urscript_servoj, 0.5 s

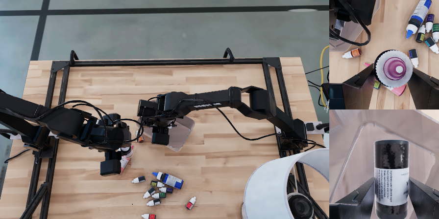R joints -6 134 108 -51 8 -1, 78 33 36, 16 21 -96, 98 -12 14, 34. L joints -15 79 63 -49 -9 -17, -61 145 174, 3 -44 -90, -100 -6 -1, 32. Camera -305 11 1023, 41 0 -91, -2 -100 -1
servoj([-0.0997, 2.3461, 1.8854, -0.8867, 0.1436, -0.0221]) # right
rq_move(148) # right
servoj([-0.2656, 1.3778, 1.1007, -0.8467, -0.1509, -0.2905]) # left
rq_move(152) # left

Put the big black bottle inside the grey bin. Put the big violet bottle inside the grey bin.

servoj([-0.0999, 2.3010, 1.9673, -0.9996, 0.1417, -0.0289]) # right
rq_move(107) # right
rq_move(255) # left
